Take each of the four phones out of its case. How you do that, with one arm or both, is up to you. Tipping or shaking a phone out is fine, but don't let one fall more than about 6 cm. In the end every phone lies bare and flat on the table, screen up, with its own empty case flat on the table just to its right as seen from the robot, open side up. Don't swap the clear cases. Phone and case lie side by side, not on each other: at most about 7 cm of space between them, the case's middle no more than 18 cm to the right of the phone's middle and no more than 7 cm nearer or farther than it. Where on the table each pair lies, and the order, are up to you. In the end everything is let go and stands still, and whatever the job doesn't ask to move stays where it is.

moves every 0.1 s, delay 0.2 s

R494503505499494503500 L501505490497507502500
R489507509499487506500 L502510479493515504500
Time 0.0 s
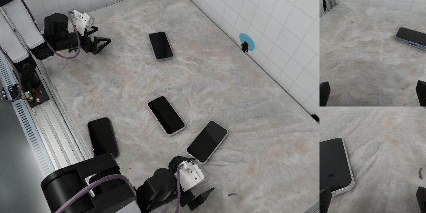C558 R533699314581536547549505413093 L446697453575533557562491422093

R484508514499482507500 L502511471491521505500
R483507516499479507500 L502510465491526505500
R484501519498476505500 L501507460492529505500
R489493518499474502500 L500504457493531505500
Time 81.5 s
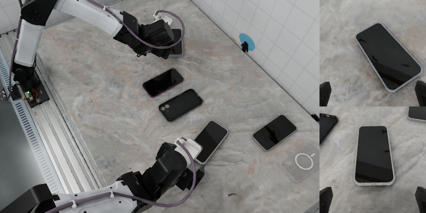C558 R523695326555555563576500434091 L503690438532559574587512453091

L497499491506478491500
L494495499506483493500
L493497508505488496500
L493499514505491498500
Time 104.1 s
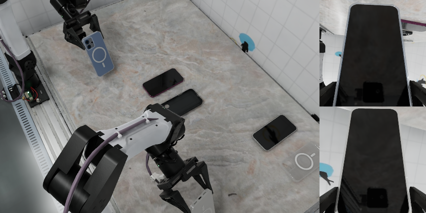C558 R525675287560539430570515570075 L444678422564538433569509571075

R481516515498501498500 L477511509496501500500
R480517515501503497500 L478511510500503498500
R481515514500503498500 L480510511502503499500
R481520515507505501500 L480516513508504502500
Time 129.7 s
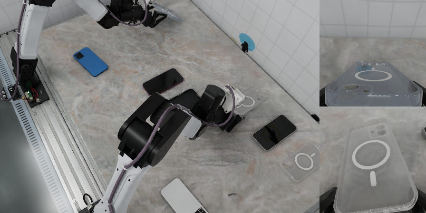C558 R566707373573551545553498415076 L501695481578537550554499416075

R498514502498498507500 L491544498493499514500
R498513503499498507500 L495534500495499511500
R499512503500497505500 L497526502498499507500
R499511503501497504500 L498523502499499505500
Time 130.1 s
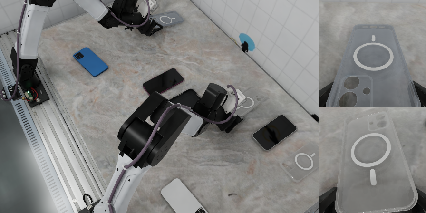C558 R565709373571556543553498415076 L498705479571553546554499416075

R498511503501497503500 L498521503500499504500
R497511504501497503500 L498520503500499503500
R498511503501497503500 L499520503500499503500
R498511503501497503500 L499519503
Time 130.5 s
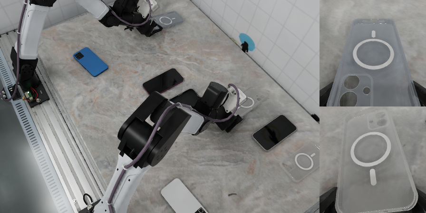C558 R565709373570557542553498415076 L498706479570555545554499416075

R498511503501497502500 L499519503
R498511503502497502500 L499518503
R498511502502497502500 L499517503
R499511502502497502500 L499517504
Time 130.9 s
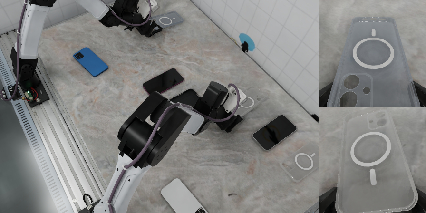C558 R565709373570557542553498415076 L497707479570556545554499416075

R498511503502497502500 L500517504
R498511503502497502500 L500516504
R498511503502497502500 L500516504
R498511503502497502500 L500516504
R498511503502497502500 L500516504
R498510503501497502500 L500515504
R498510502 L500515504
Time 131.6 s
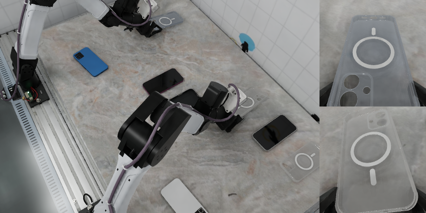C558 R565709373570557543553499415076 L497707479569557544554499416075

R499510500 L500515504
R500510499 L500515504
R500509499 L500515504
R500509499 L501513504
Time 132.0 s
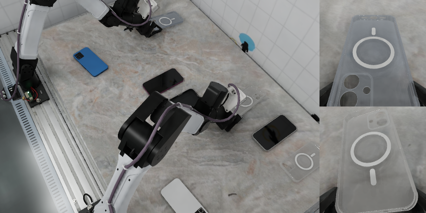C558 R565709374569557545554500416076 L497708479569557544554499416075

R500509499 L501506504
R500509498 L500506503
R500509498 L499506502
R500509498 L499506502
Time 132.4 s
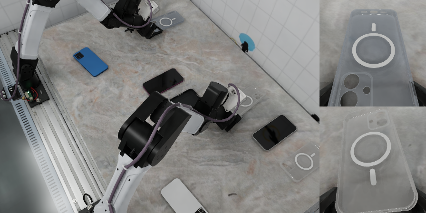C558 R565709374569557545554500416076 L498709479569557544554500416075

R500509498 L498506502
R500509498 L498506502
R500509498 L498506501
R500509497 L498506501
R500509496 L498506501
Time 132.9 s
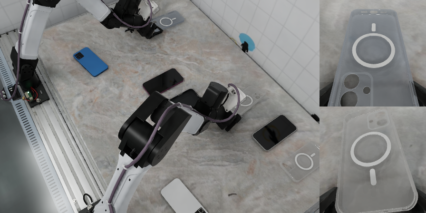C558 R565709375569557546555501416076 L498709479570556545554500416075

R499509496 L498506501
R499509496 L498506501
R499509496498500502514 L498506501500499501514
R499509496498500502510 L497506500500499501511
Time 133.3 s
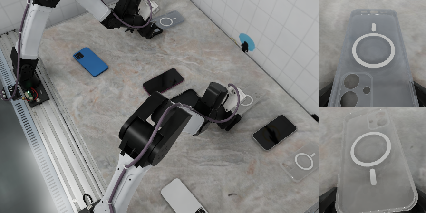C558 R565709375569556546555501416076 L498709479570556545554500416075

R499509495498501502500 L497506500500499501505
R499509494497501502500 L496506499
R499509494497501502500 L496506499
R498509495497501502500 L496506499
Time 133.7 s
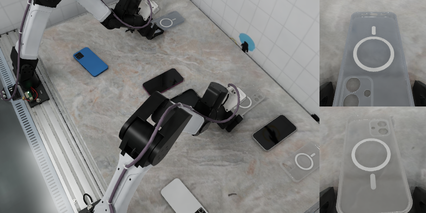C558 R565709376569556547556501417087 L498709480570555545554500416086

R498509495497501502500 L496506499
R488490492499499502505 L486486498501496501506
R478471490501496501505 L475467496503494500506
R473469485494492503500 L469465493496489502500
R474466485489487503500 L470462493490485502500
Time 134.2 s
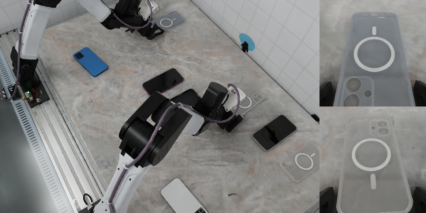C558 R563709374568556547556501417091 L496709479569556546555501416091

R480463487485484501500 L477460494486482499500
R481465483483482499500 L478463491483480498500
R482467477481481498500 L478464489481480497500
R482467474480481498500 L478463487481480496500
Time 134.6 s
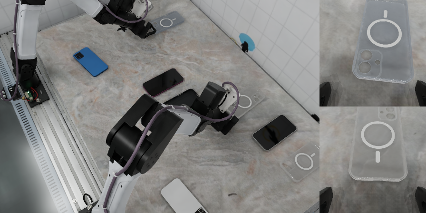C558 R555706370557567547567495426091 L487706475558567545565494424091

R481467471480481497500 L478461486481480495500
R479468470480481497500 L477460484481480495500
R479468468480481497500 L476462484480480495500
R478470465479481497500 L475464481480480495500
